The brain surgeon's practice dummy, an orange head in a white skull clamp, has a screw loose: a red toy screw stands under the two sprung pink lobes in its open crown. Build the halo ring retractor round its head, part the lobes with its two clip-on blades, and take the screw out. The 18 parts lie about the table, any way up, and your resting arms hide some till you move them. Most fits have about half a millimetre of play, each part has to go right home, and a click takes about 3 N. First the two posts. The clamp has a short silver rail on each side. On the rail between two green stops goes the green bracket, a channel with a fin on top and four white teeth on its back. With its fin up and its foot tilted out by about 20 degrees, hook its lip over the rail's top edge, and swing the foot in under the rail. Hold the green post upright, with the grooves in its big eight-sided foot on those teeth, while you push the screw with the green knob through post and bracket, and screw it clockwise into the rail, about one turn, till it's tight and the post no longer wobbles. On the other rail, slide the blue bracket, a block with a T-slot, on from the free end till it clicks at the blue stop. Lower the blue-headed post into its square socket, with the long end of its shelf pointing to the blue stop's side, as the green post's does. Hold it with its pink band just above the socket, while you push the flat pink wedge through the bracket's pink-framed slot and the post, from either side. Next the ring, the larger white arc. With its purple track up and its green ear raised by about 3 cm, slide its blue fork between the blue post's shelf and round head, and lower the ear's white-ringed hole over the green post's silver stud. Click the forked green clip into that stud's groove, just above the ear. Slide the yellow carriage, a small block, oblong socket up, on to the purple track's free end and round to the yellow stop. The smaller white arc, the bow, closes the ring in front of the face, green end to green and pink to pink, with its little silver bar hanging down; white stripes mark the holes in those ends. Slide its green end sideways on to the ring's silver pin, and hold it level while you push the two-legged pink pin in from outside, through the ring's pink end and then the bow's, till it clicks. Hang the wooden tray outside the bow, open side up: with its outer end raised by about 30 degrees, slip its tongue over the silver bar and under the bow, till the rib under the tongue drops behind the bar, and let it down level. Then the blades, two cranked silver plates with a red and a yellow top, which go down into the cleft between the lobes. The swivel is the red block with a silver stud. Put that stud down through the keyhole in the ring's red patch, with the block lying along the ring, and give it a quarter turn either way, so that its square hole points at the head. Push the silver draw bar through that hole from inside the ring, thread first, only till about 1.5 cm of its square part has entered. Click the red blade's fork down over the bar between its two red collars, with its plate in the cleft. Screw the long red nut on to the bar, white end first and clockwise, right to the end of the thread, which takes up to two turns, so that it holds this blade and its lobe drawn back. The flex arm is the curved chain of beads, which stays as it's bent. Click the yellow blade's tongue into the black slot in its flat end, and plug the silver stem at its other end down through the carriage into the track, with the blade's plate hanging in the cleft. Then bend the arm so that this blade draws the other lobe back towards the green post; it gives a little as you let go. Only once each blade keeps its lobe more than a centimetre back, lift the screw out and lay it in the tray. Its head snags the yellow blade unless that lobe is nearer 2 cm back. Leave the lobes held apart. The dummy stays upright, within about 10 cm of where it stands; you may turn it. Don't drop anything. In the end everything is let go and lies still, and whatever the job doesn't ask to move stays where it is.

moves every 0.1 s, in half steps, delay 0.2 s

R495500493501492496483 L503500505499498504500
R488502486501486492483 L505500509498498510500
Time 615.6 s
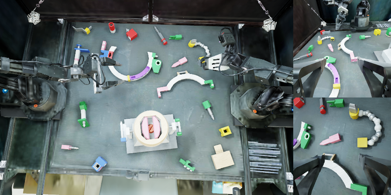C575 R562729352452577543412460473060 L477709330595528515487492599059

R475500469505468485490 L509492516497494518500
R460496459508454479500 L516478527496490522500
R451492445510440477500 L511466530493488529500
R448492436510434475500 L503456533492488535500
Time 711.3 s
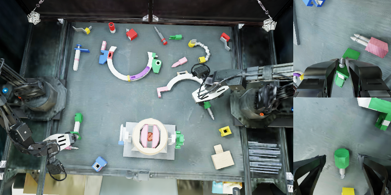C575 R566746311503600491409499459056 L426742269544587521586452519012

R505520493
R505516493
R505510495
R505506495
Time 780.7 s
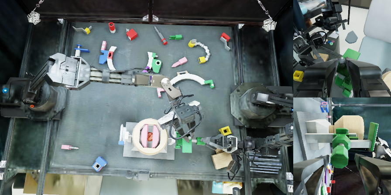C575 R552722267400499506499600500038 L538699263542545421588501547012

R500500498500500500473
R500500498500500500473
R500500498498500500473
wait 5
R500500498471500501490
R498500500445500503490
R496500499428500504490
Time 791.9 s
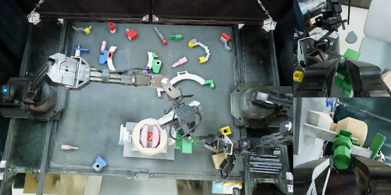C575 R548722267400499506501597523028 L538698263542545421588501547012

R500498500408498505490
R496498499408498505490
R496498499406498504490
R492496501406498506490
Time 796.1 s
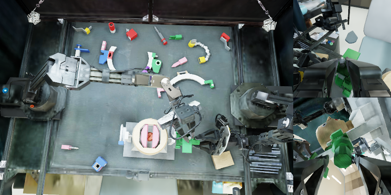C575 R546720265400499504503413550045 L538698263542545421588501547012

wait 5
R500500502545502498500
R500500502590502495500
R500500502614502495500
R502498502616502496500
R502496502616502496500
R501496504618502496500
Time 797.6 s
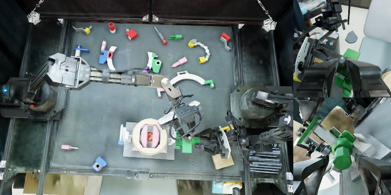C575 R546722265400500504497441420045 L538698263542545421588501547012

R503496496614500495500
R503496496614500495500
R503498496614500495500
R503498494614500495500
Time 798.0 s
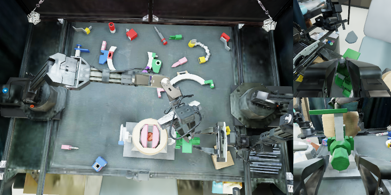C575 R546722266400500505495505400045 L538698263542545421588501547012

R503498492617500494500
R503500494617502494500
R503502496615502493500
R503502496614500495500
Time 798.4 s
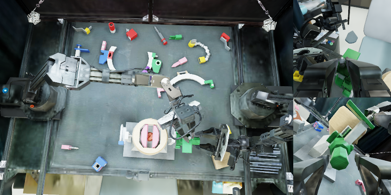C575 R546722267400500505497574433045 L538698263542545421588501547012

R503502494614500495500
R503500494615500493500
R503500494570500496500
R503500494525500498500
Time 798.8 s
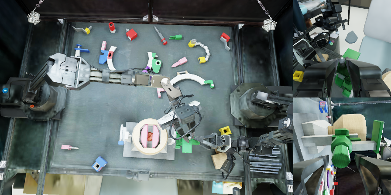C575 R546722267400500506501599514045 L538698263542545421588501547012

R503502494
R503502494
R503502494
R501502494
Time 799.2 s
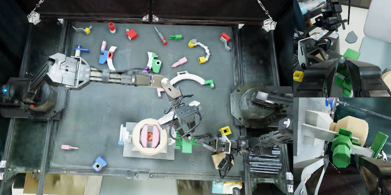C575 R546721268400500507502596526045 L538698263542545421588501547012

R501500494
R501502494
R501500496
R501500496
R501500496
R501500496
R503500496
R503500496
R501500496
R501500496
hold
R502502498498498502460
R502500498498498502460
R500500498498498502469
R500500498498500500474
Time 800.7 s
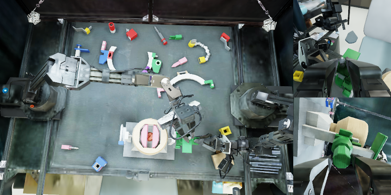C575 R547722267400500506502597526029 L538698263542545421588501547012

R500500498498500500474
R502500498498500500474
hold
hold
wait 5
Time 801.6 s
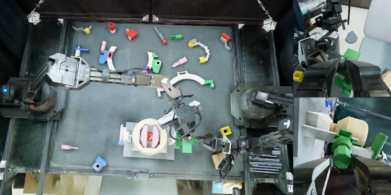C575 R547722267400500506502597526028 L538698263542545421588501547012

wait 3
R500500500455498502490
R496500499412498505490
R496500499387498507490
R494498499385498507490
R494496499383496508490
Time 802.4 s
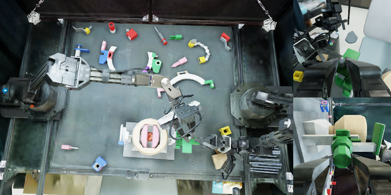C575 R547722267400501506499598481028 L538698263542545421588501547012

R494496499383498508490
R496494499383498508490
R496494501385498509490
R496494501385498509490
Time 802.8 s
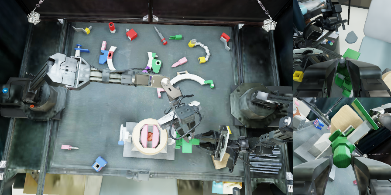C575 R546723266400501506496557418028 L538698263542545421588501547012

R495494503385498509490
R495492505385498509490
R495492505385498509490
R497492508387498509490
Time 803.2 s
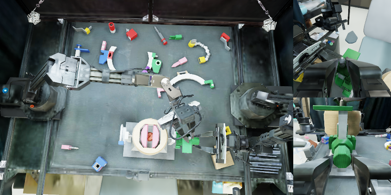C575 R546723265400502505495483402028 L538698263542545421588501547012

R492492509387500509490
R492492509387500509490
R494494509389500509490
R494496509389500509490
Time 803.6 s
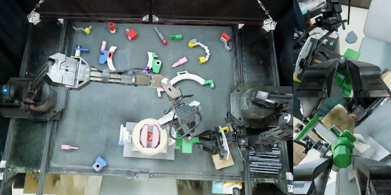C575 R545722264400501504497424435028 L538698263542545421588501547012

R496496511391500510490
R496498511393500508490
R496500511393500508490
R496500511436502505490
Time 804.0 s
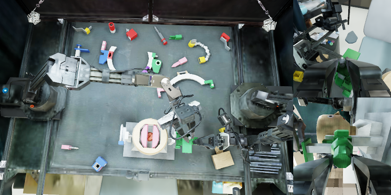C575 R545721264400500504500400508028 L538698263542545421588501547012

R494502511479502503490
R490502510
R490502510506502501490
R500500500500500500490
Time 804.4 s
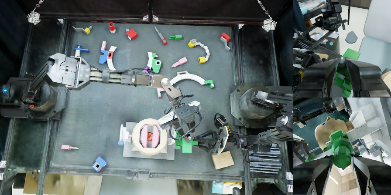C575 R545721265400500503502411546028 L538698263542545421588501547012

hold
hold
hold
hold
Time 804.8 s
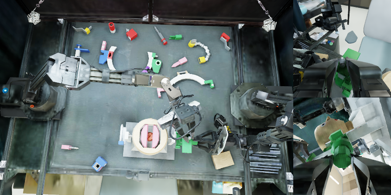C575 R544721265400500503502412547028 L538698263542545421588501547012

hold
hold
hold
hold
hold
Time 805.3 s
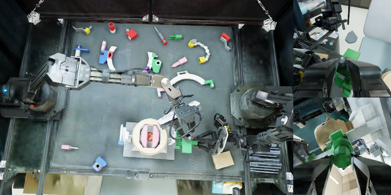C575 R544721265400500503502412547028 L538698263542545421588501547012

R498500502502500500519
R498500500500500500519
R498500502500500500516
hold
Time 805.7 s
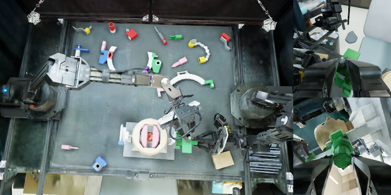C575 R544721264400500503502411546036 L538698263542545421588501547012

hold
hold
hold
hold
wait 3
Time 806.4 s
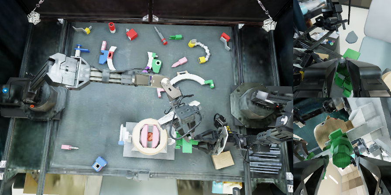C575 R544721264400500503502411546045 L538698263542545421588500547012

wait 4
R502500500545500498500
R502500500590502497500
R502500502612502495500
R502498502616502496500
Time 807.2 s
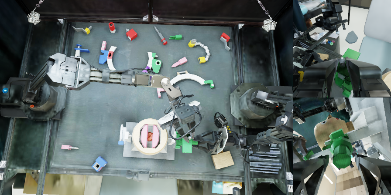C575 R544721264400500503501402521045 L538698263542545421588501547012

R500498502618502496500
R502498502618500496500
R502498502618502496500
R502498500619500494500
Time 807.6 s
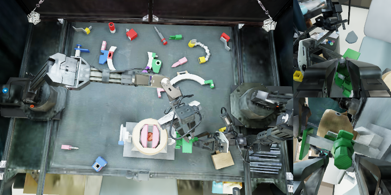C575 R544722265400500504498415447045 L538698263542545421588501547012

R502498500619502494500
R502496498616500496500
R503498496616500496500
R503496492614500495500
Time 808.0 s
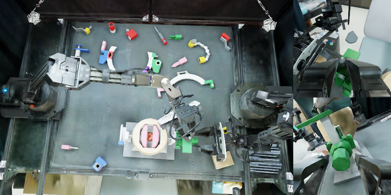C575 R544722266400501505495469405045 L538698263542545421588501547012

R502496490614500495500
R502498488614500495500
R502500490614500495500
R502502490615500493500
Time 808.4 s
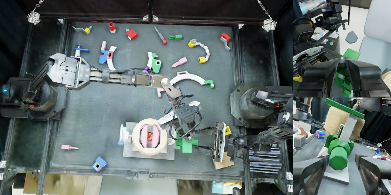C575 R544722267400501506496554416045 L538698263542545421588501547012

R502500488569500498500
R502500488526498500500
R502500488
R502500488
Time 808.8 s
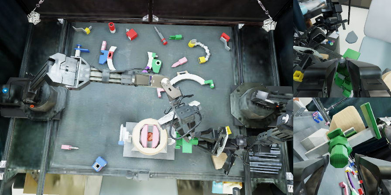C575 R544722268400501506497588452045 L538698263542545421588501547012

R502500490
R502502490
R502500490
R502500490
R502500490
R502500490
R502500490
R502500490
R501502492
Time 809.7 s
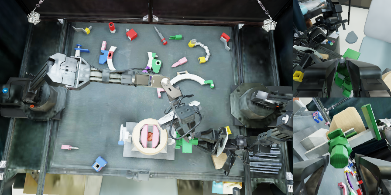C575 R544722268400500506497588453045 L538698263542545421588501547012

R501502496
hold
hold
hold
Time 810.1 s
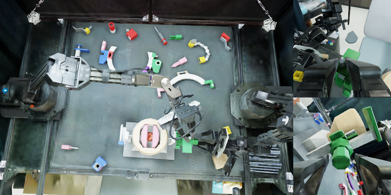C575 R545722267400500505498588453045 L538698263542545421588501547012

R500500500498500500460
R500500500498500500460
R500500500498500500469
R500498500498502500473
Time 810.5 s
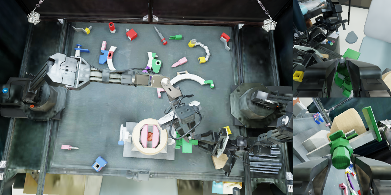C575 R545722266400500505498588452028 L538698263542544421588501547012

R498498500500502500473
R498498500500500500473
hold
hold
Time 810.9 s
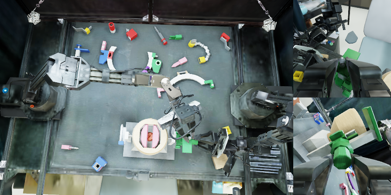C575 R545722266400500505497588452028 L538698263542544421588501547012

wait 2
R500498502471500501490
R500500502441500502490
R500498502422500505490
R500498502418498504490
R500496502418498504490
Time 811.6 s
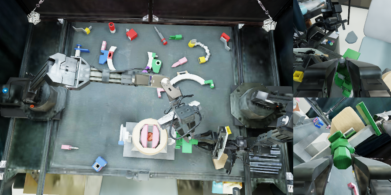C575 R544722266400500505497575433028 L538698263542545421588501547012

R500496502418498504490
R500496502418498504490
R500496502418498504490
R499496504418498504490
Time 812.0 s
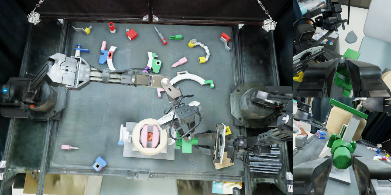C575 R544723266400500505495531405028 L538699263542545421588501547012

R500500500500500500490
R500500500500500500490 L502498502
L502498502
R500500500490500500490
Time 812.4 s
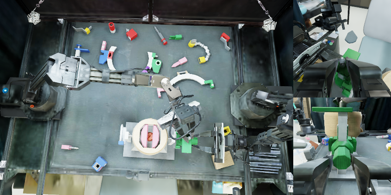C575 R544723265400500504496505400028 L538699263542545421588501547012

hold
hold
hold
L502500500500498500519
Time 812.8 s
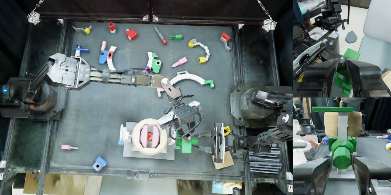C575 R544723265400500504496502400028 L538699263542545421588501547012

L502500500500498500519
L500498502500498500515
L496502499
L494502497
L494502499
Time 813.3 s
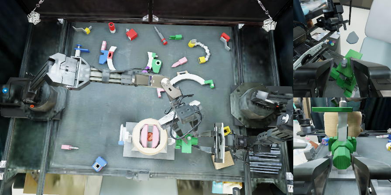C575 R544723265400500504496501400028 L539698263543544421588500548029

L494502499
L494502499
L494502499
L494502499
L494502499
L496500499
hold
L498496500
L498496498
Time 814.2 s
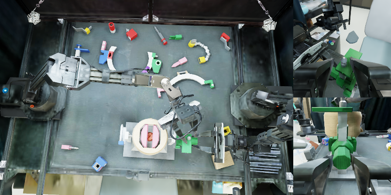C575 R544723265400500504496501400028 L539699263543545421588501548029

L498496500
hold
L500496500
L500496500
L500494500
hold
L500494500
L500496500
hold
L500496500
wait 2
R500500500486500502490
R500500500469500501490
R500500500457500501490
R500500500455500502490
R500500500500500500490 L500496500
R500500500500500500490 L500496500
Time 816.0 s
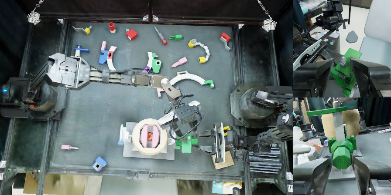C575 R544723265400501504496484401028 L538699263543545421588501548029

L500496500
hold
hold
R500500500490500500490
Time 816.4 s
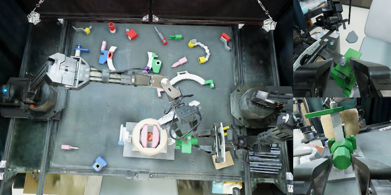C575 R544723265400501504496482402028 L538699263543545421588501548029

R500500500482500501490
R500500500500500500490
R500500500500500500490
hold
hold
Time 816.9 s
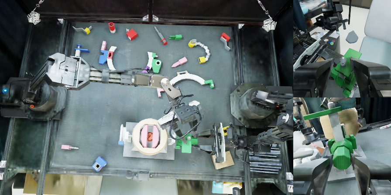C575 R544723265400501504496478403028 L538699263543545421588501548029

R500500500502500500519
R500500500502500500519
R500500500502500500516
hold
hold
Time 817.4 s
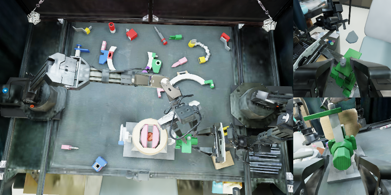C575 R544722265400500504496477403045 L538699263543545421588501548029

hold
hold
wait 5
R506502501 L497496504
R510502500 L497494506
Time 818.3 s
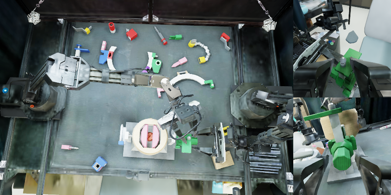C575 R544722265400500504496478403045 L538699263543545421588501548029

R535500498 L490478521
R558500496 L484468532
R566474495483492503500 L469462541499498508530
R560448502464486506500 L458462546498496514530
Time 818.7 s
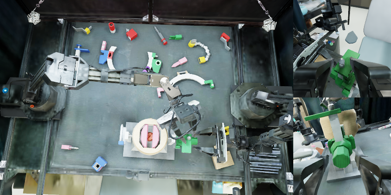C575 R548722265400500505495478403045 L537695264542544421588500547029

R533432483450480510500 L437476512496490536518
R509432459443474511500 L421490478497486554500
R487430433439466512500 L408502456499482567500
R475424419438462516500 L398504442500482569500
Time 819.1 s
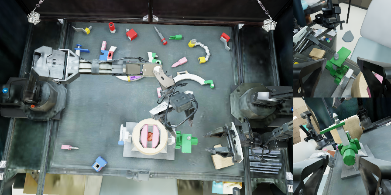C575 R555712261400495494507454412045 L528689269539550423583519553058

R470410416438460518500 L396508444505478568500
R472398416438458520500 L398508454507474564500
R479388423439454522500 L400510467510468563500
R484380428443452523500 L401512473512464561500
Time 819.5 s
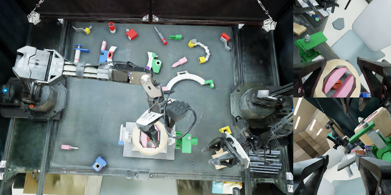C575 R551699247405481475531427439045 L511689260525564428558550564058

R495370436447450525500 L402514479515462557500
R502364443449446528500 L405514484517460554500
R512360453454444531500 L410528483520458552500
R521358461460442534500 L413542477522458552500
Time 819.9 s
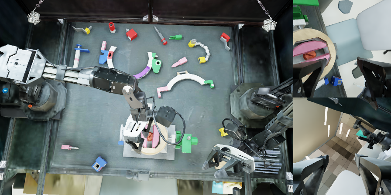C575 R550682237417461461551418474045 L496688257518575436523560577058

R534360469467440537500 L415572461528456551500
R544364477473436538500 L415594449532456552500
R557374485485434540500 L411610440537456547500
R566384491495434542500 L410616444540456541500
